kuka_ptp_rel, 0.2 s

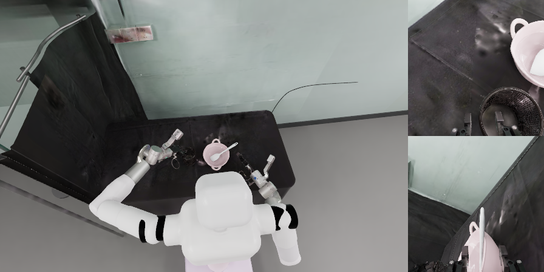R joints -21 17 4 -100 71 17 21, 435 -205 93, 90 43 -8, 15 -47 -87, 42. L joints -53 56 68 -97 -57 34 -13, 500 142 114, 48 -54 -69, -75 -66 0, 33. Camera -146 47 1271, 53 -3 -84, -8 -100 -1

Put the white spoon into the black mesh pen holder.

R: PTP_REL {A1 6.58, A2 0.29, A3 -2.53, A4 8.76, A5 -0.85, A6 -1.23, A7 6.98}
R: GRIP(42.3)
L: PTP_REL {A1 -0.80, A2 4.34, A3 -1.24, A4 -2.90, A5 -1.15, A6 0.77, A7 -2.03}
L: GRIP(33.7)
